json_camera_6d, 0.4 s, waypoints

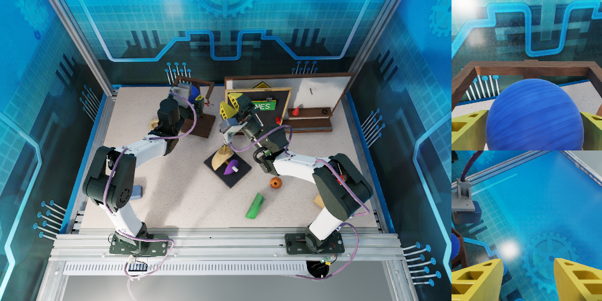R 7 -154 786, -66 -75 -3, 52 -42 -75, 41. L -135 -206 958, 27 -75 60, 96 24 -14, 70. Camera 961, -1 -50 -87
{"right": {"position": [0.007, -0.154, 0.786], "rotation": [-0.549, 0.510, -0.662, 0.516, -0.416, -0.749], "gripper": 0.041}, "left": {"position": [-0.135, -0.206, 0.958], "rotation": [0.036, -0.614, -0.788, 0.962, 0.235, -0.139], "gripper": 0.070}}

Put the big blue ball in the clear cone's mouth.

{"right": {"position": [0.007, -0.153, 0.786], "rotation": [-0.549, 0.510, -0.663, 0.517, -0.416, -0.748], "gripper": 0.042}, "left": {"position": [-0.135, -0.203, 0.972], "rotation": [0.041, -0.635, -0.771, 0.964, 0.228, -0.136], "gripper": 0.065}}
